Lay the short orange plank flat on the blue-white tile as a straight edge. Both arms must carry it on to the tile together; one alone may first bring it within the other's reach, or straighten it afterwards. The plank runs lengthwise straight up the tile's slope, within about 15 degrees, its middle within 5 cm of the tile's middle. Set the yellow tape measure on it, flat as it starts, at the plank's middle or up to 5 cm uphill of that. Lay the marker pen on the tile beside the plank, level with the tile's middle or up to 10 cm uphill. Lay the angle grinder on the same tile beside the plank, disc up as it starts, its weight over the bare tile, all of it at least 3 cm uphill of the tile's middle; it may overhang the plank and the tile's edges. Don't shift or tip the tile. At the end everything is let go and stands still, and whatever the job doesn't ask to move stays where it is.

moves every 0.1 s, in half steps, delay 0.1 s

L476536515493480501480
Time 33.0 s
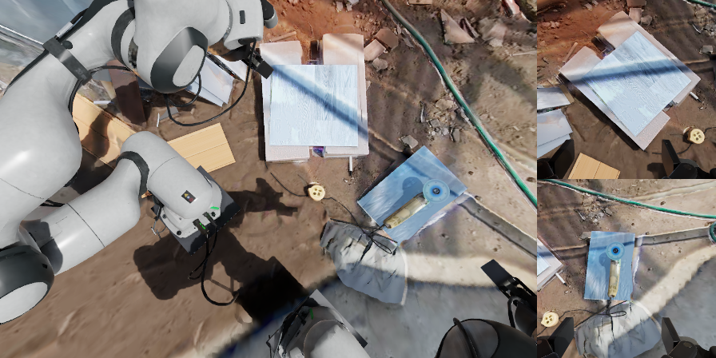C576 R616638232537587534568500427090e493598142 L491643361532589534570502429090e395597245

L452574533483460501480
L429606549477442504482
L418622561474434503500
L416626565474430503500
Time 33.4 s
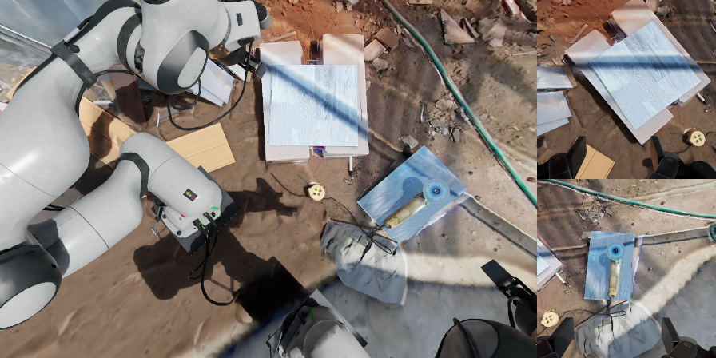C576 R616638232537587534568500427090e493598142 L485653364525591532582497442070e400595244

L418626564473430505500
L419624562473430505500
L419622562473430505500
L418624561473430505500
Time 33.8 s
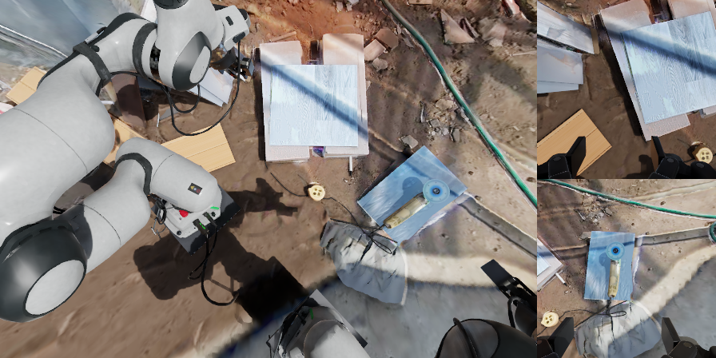C576 R616638232537587534568500427090e493598142 L471673373513596524598492479070e415584251

L415624561473430505500
L408624556474430503500
L403622552474428503500
L395620546477428504500
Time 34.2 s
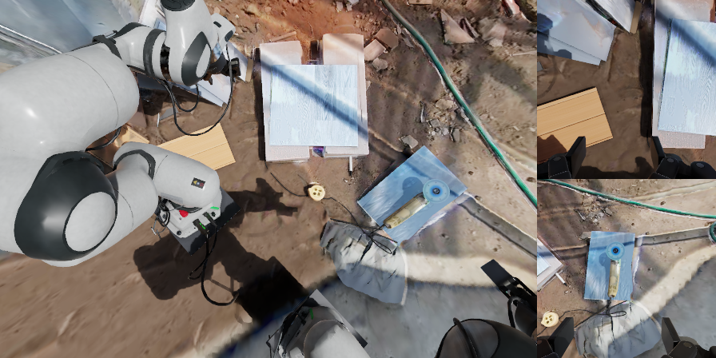C576 R616638232537587534568500427090e493598142 L458693379505599514599493516070e427574267

L388620541478428502500
L379620533481428503500
L371620524483428501500
L365616514487428500500
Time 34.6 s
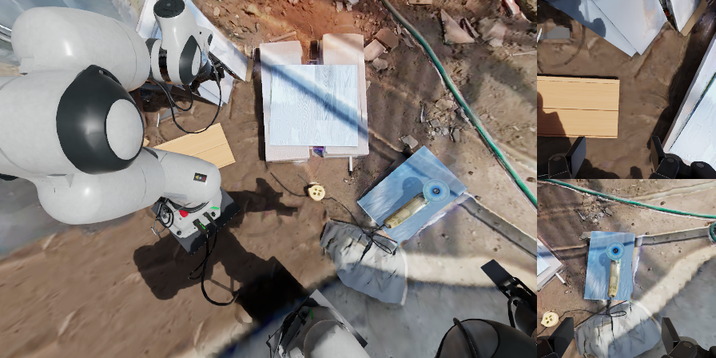C576 R616638232537587534568500427090e493598142 L440711382501600505586497550070e433570287

L363614505490430501500
L361608496493432501500
L360606489494434499500
L357602482497436500500
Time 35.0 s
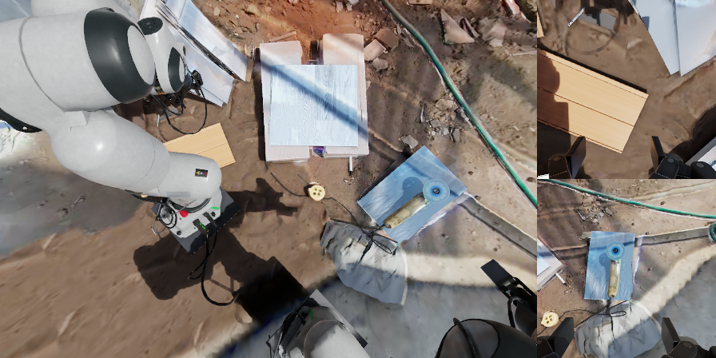C576 R616638232537587534568500427090e493598142 L422725380500600501567499574070e433571305

L353600477498438501500
L349600469498444501500
L350600464497446503500
L355598457498448501500
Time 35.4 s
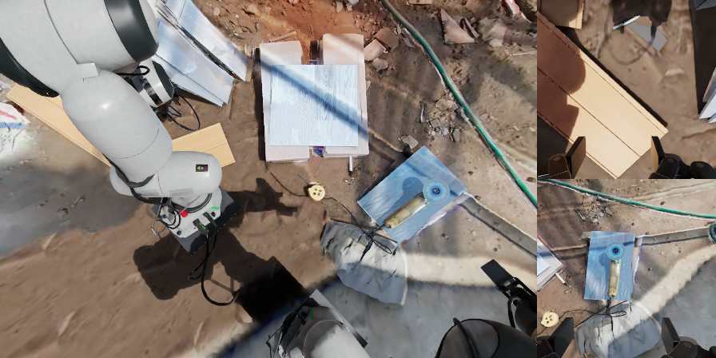C576 R616638232537587534568500427090e493598142 L398741374500600500535500594070e428578323

L359598453498450501500
L364598444500452500500
L365596435500452500500
L370592426502456499500
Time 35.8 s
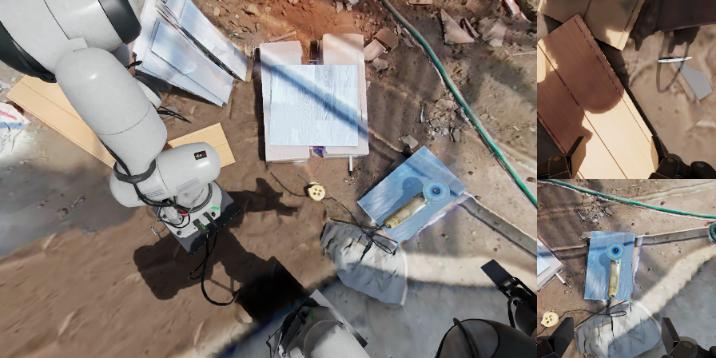C576 R616638232537587534568500427090e493598142 L377755364500600499508501600070e414588334

L372588419502458499500
L380584410502460499500
L384580404503462500500
L390576399503464500500
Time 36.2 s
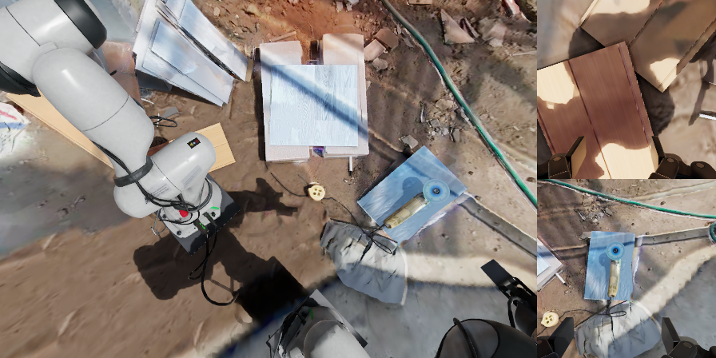C576 R616638232537587534568500427090e493598142 L361766350500600498488502599070e396597334

L392576395503466500500
L397578398503468500500
L402580405503470500500
L424590428503480500500
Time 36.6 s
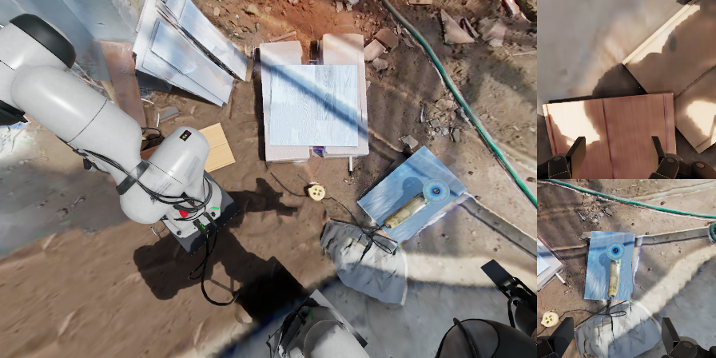C576 R616638232537587534568500427090e493598142 L343777330501600498468502595070e378608325

L445598450504486502500
L467604473503494503500
L480606485
L487578497
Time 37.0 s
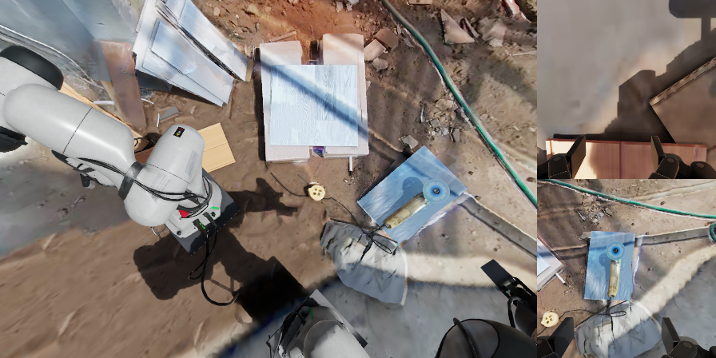C576 R616638232537587534568500427090e493598142 L337791322501600499461501592070e368620319

L490546503
L488518507
L488500507
L490494506
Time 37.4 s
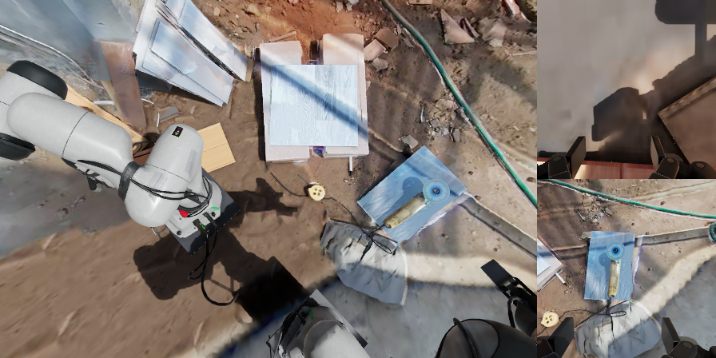C576 R616638232537587534568500427090e493598142 L337797321501600499460501592070e365628318

L493494504
L494494502
L495494504
L495494504
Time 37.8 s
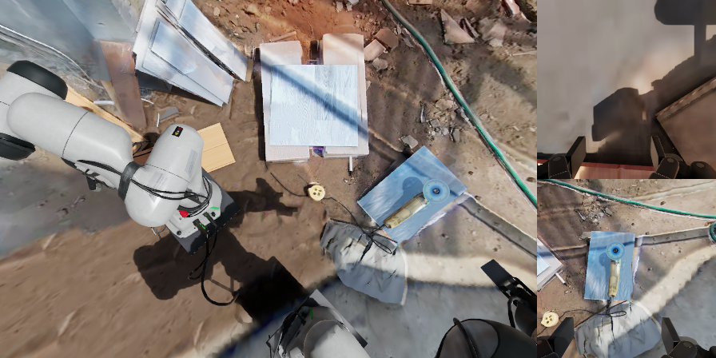C576 R616638232537587534568500427090e493598142 L336797322500600499461501592070e365628318

L495494504
L497494503
L496494501
L496494501
L496494501
L497494503
L497494503
L497494503
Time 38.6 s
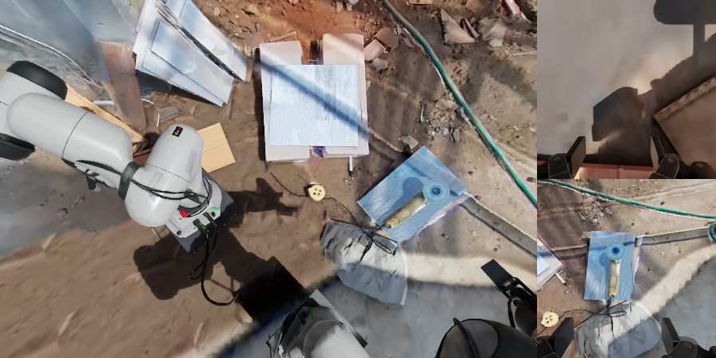C576 R616638232537587534568500427090e493598142 L336797322500600499461501592070e365628318

L498494501
L498494501
L500496500
L500496500
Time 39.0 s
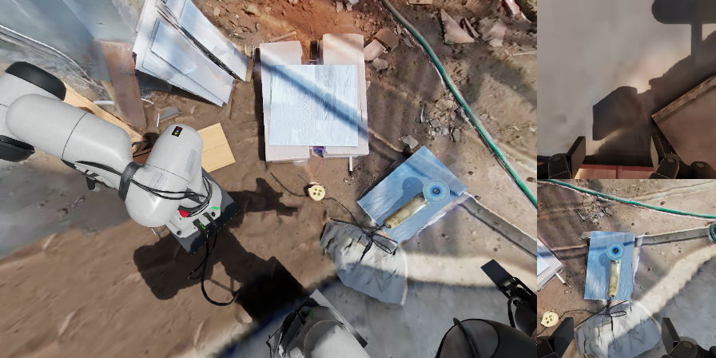C576 R616638232537587534568500427090e493598142 L336797322500600500462500592070e364627317

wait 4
L504502502
L506510501
L508516501
L508524501
L510530499
L509536498
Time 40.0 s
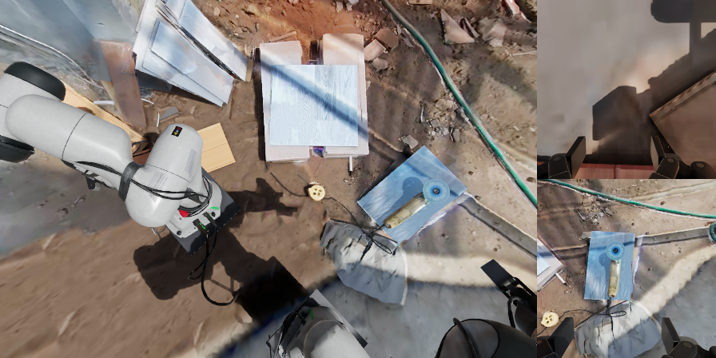C576 R616638232537587534568500427090e493598142 L336797323500600500462500593070e364628317

L506538498
L502540499
L500542500
L497542500
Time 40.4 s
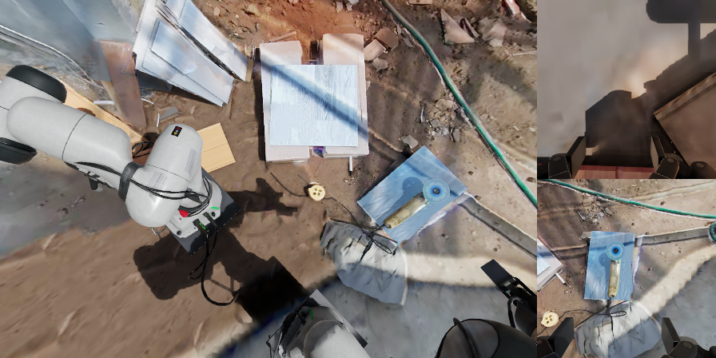C576 R616638232537587534568500427090e493598142 L337800322501600500463500593070e363630317

L497542500
L499542498e491540502
L506540501
L512536505
L522532508
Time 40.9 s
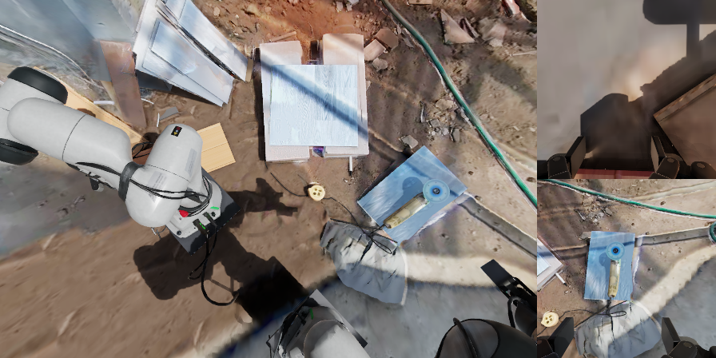C576 R616638232537587534568500427090e493598142 L337801323500600500463500593071e363631317

L532526510
L543520511499496498500
L554520512500494497500
L564518511499492496500e496516501
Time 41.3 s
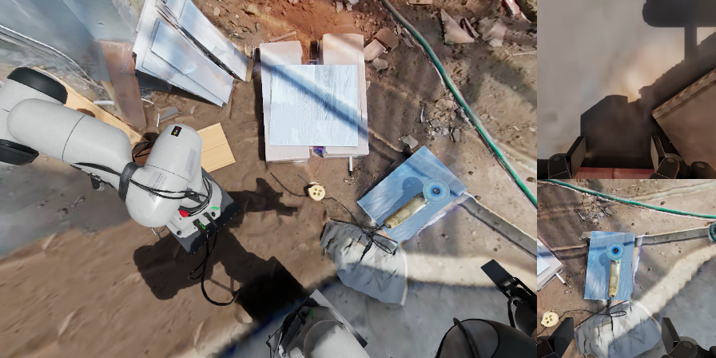C576 R616638232537587534568500427090e493598142 L337801324498600500463499593071e363631316

L573522509499492496500
L575524505499490496500
L575522502498488494500
L578522503498488494500
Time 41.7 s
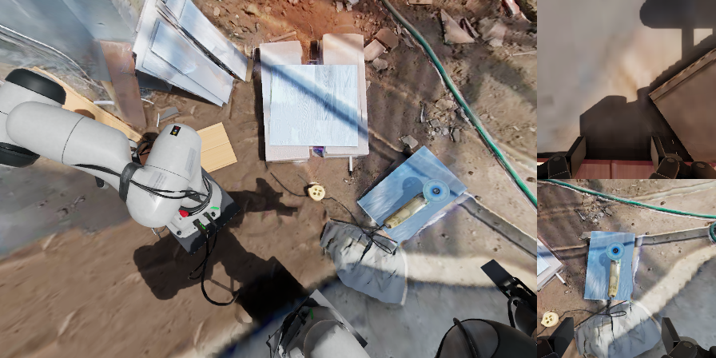C576 R616638232537587534568500427090e493598142 L342801326497600501463498593071e363632316

L582518502496488493500
L583520503496486493500
L584522500496486493500
L581518500496486493500
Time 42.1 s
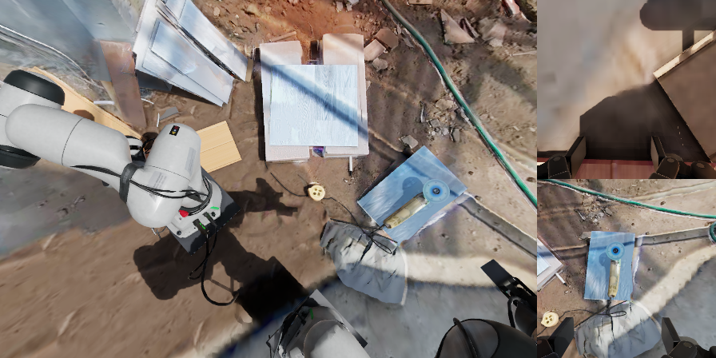C576 R616638232537587534568500427090e493598142 L348801327497600501461498592071e362633315

L581522500498486494500
L581526500499484493500
L582528499498484491500
L582526499498484491500e495530507
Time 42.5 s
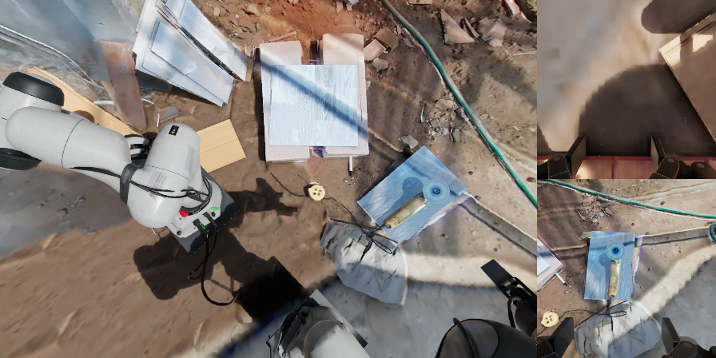C576 R616638232537587534568500427090e493598142 L353801329496600501459497591071e362634314

L587528501498484491500
L591526502498486491500
L603530505497484490500e498540520
L610534504495482491500e499544524
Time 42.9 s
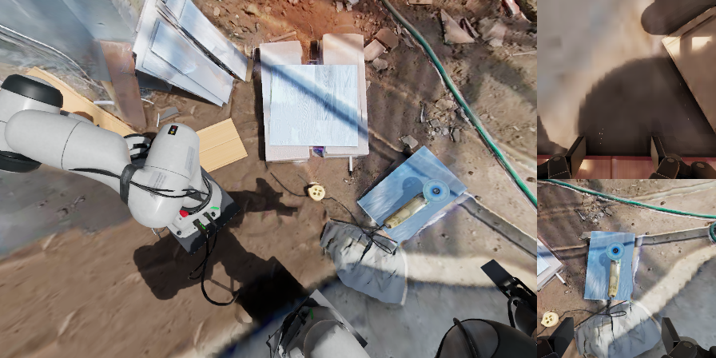C576 R616638232537587534568500427090e493598142 L356800330496600502457497590071e361635313

L606536502497486490500
L603532505497486490500e503538529
L610530504497484490500e505540535
L612528506497486490500
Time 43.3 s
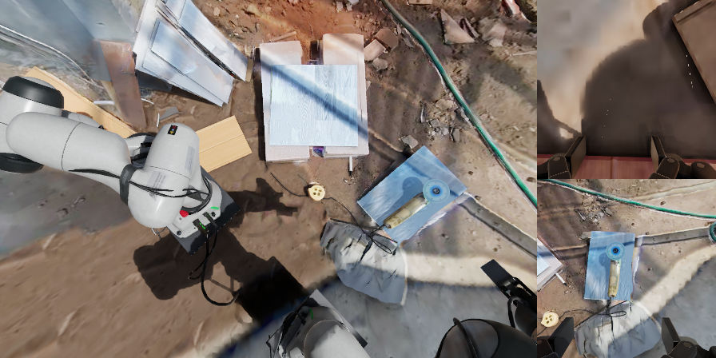C576 R616638232537587534568500427090e493598142 L362800331496600502453497588071e361636314

L605522504497488490500
L613526504495486488500e509534542
L620526504495484488500e513536549
L598528499495488491500
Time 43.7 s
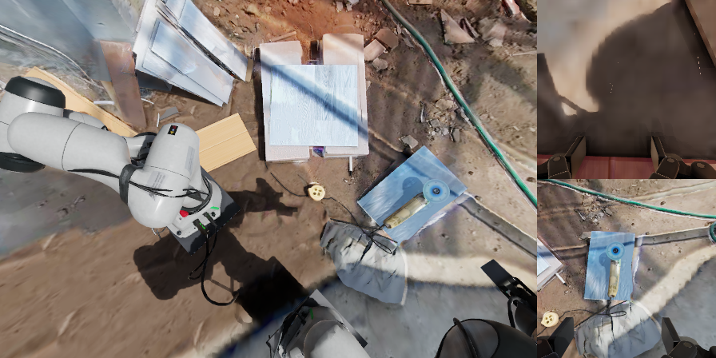C576 R616638232537587534568500427090e493598142 L367800333496600502451496587071e361638315

L584532495495490491500e513534547
L582536492495488491500e514538548
L584532492494490490500
L580530490494492490500
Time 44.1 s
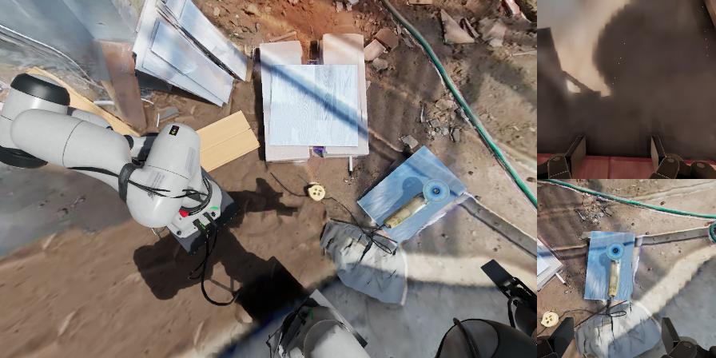C576 R616638232537587534568500427090e493598142 L371800334495600502448495586071e362639318

L583524493494494487500e516520544
L584524492494492487500e517520546
L584526492495492488500
Re500500500 L572526489494494490500e510526534
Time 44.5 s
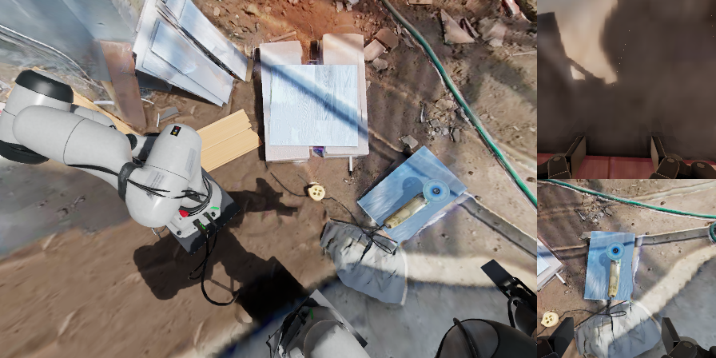C576 R616638232537587534568500427090e493598142 L375800336496600502448496585071e363639320

Re500500500 L558526485495494491500e504530517
L550526485495494491500
L548524483495494491500
L548522483495494491500
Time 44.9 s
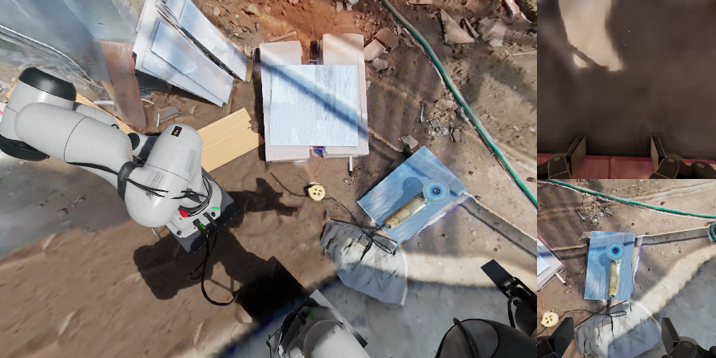C576 R616638232537587534568500427090e493598142 L376800336497600502448496585071e363639322

L548520483495494491500
L500500500500500500500
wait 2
L502500496
L502500493
L502500493
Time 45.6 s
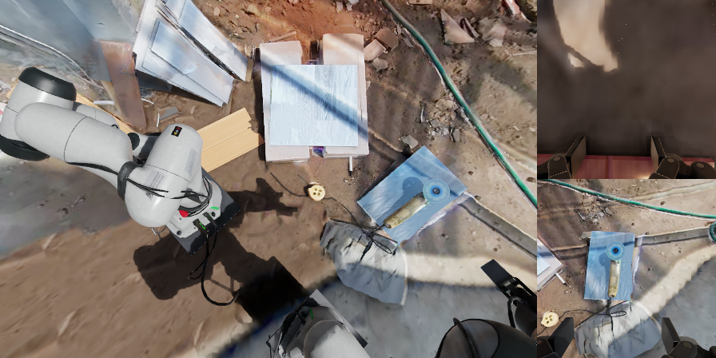C576 R616638232537587534568500427090e493598142 L376800337496600503449496586071e363639322

L502500493
L503500495
L503500495
L503500495
L503500495
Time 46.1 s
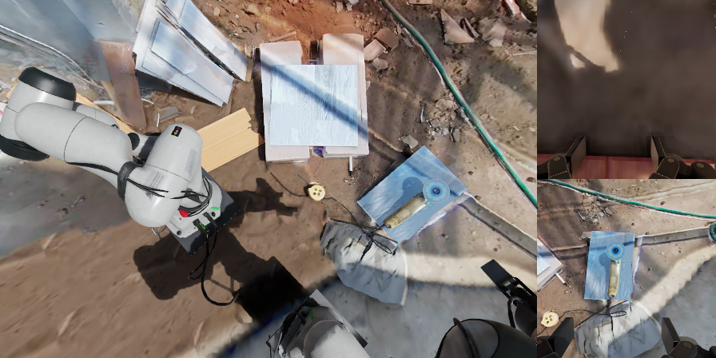C576 R616638232537587534568500427090e493598142 L376800337496600503448496585071e363639322

L503500495
R469532528498494507460 L499480493499500498519
R438566560495486512460 L497460490499500498519
R408594587494480518460 L496440493499506498518
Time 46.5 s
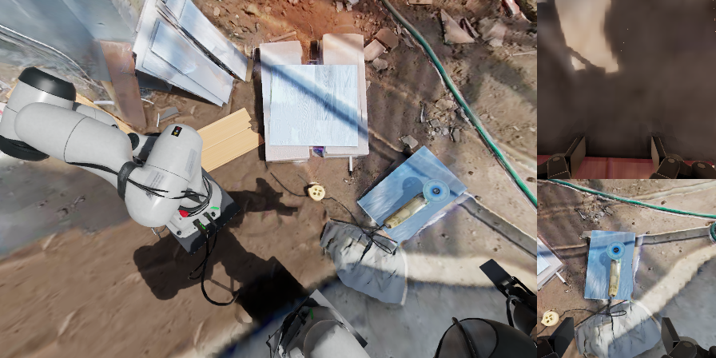C576 R614641234535588534570500428074e495598141 L375800336496600503448496585085e364637322

R394608601494480521466 L500424497499510498505e531406516
R394610607495480522482 L513432510498522501500e538418533
R398610606495480522491 L525446521497530503500
R401608606495482522500 L537466529497536503500
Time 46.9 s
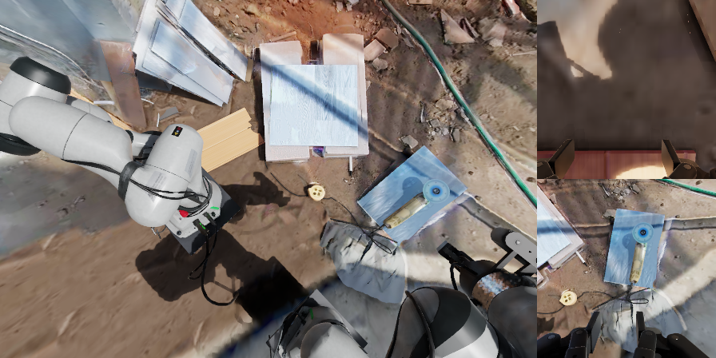C576 R599655246523591534577504436040e500596139 L373793337495600504453495588089e366630323

R401610606494482524500 L544484537497540503500
R401610606494482524500 L542494538498542504500
R400612607492482525500 L537498535497544505500
R400612607492482525500 L530498532498546507500e545498564
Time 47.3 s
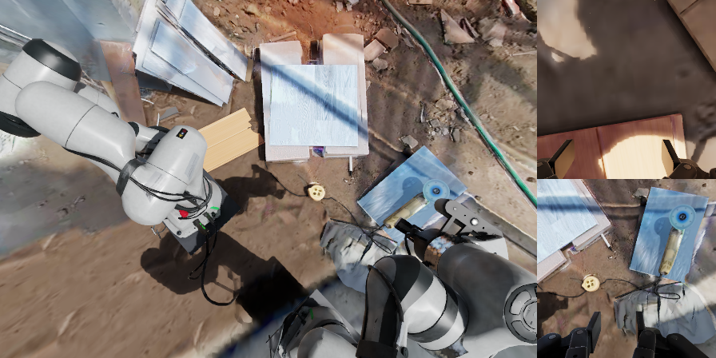C576 R582673262508594533584512446040e514585143 L380790345495600504471494596089e373626332

R401614609491482523500 L527498532499546508500
R399612610491480523500 L526498531499546508500
R399610613491480523500 L527496532499544508500
R402610616491478523500 L528496534499546508500e552498556
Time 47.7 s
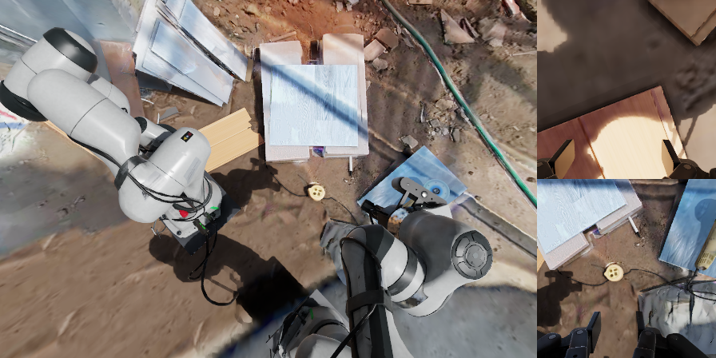C576 R568687274496595530586518453040e527575156 L384790350494600506489494599089e378627340

R403612618491478523500 L527496535499546508500e553498554
R404614619491476523500 L524498535498546510500
R404616619491476523500 L524496538498546510500
R406618618492478522500 L523496540501546510500
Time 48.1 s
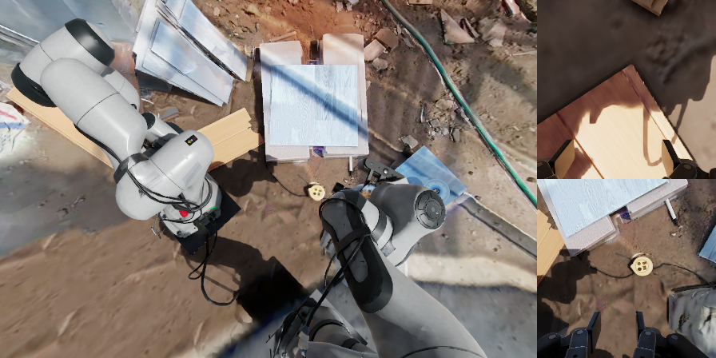C576 R550704290480595524589528464040e540571185 L390790356492599507512494599089e386627348

R407618619492478522500 L520498543501546510500
R403618618494480521500 L517500543501546510500
R396618616495482519500 L516502544501546510500
R388616609497484518500 L516502547502546509500
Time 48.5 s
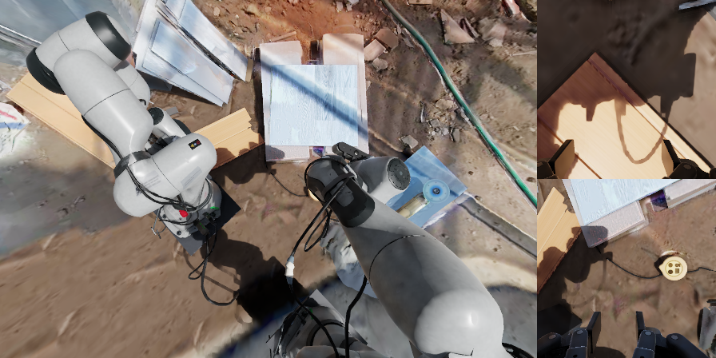C576 R538719303470594517589534471040e544575210 L394790361491599508530495595089e393626353

R381614604497484518500 L515502550502546509500
R376612598497486515500 L515502550501546510500e558502532
R374610595499488514500 L515502550501546510500e561502532
R370610591502492512500 L517504548501548510500
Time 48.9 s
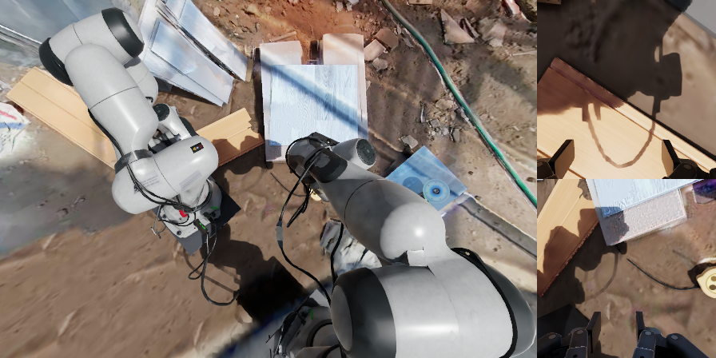C576 R518737316461591510589541479040e543589233 L399790369490599512551495586089e401626358

R365610584501494510500 L520504549499548508500
R361608577502498509500 L521504547499548508500
R357606572501502507500 L520506546499546508500
R356604568501504504500 L519506547498546507500
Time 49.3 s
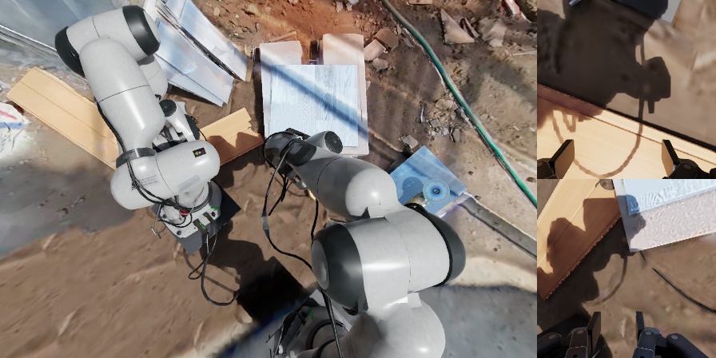C576 R498752325457590508588544483040e538604247 L403790375490598515568496573090e409626362

R354602565503504503500 L520506546498546507500
R354602565 L522510552498546507500
R355602564 L525512555499544508500e558510519
R364604562 L525520555498534507500e556518521
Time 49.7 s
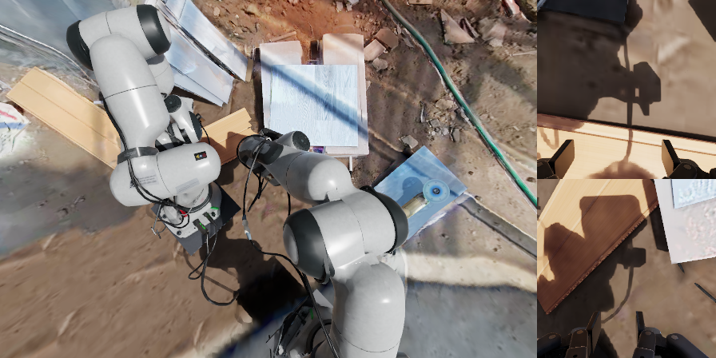C576 R476767332456589508588545482040e528621255 L408790382491598517582498558090e415626364

R374606561 L526530553499526506500
R400606555 L524536550498518504500
R418604548 L522544545500512503500
R440600540 L515550540498508504500
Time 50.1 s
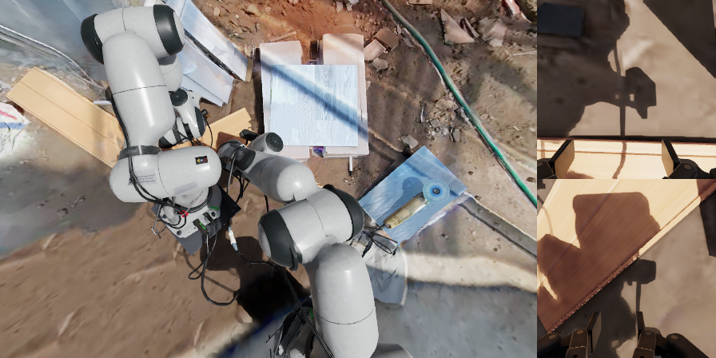C576 R459781337456589509587545482040e518638258 L413791389492598517587499549090e422627366

R451596535 L514554538498504504500
R469568528 L507548528
R481540524 L501538517
R490516519 L495530509
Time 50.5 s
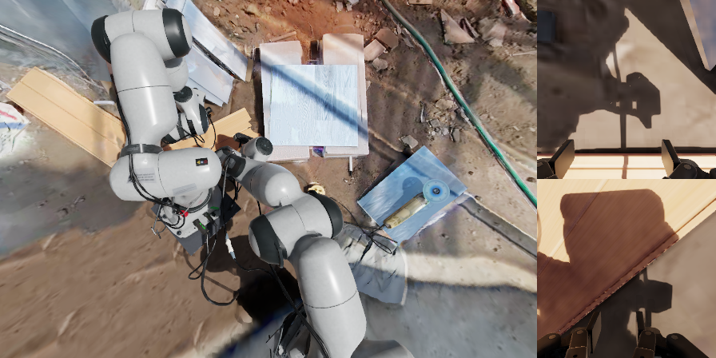C576 R453793339456589510587545482040e513651258 L416795393492598517588499547090e425630367

R494500515 L491524502
R495494509 L490520503
R497496505 L493518504
R496498501 L493518504
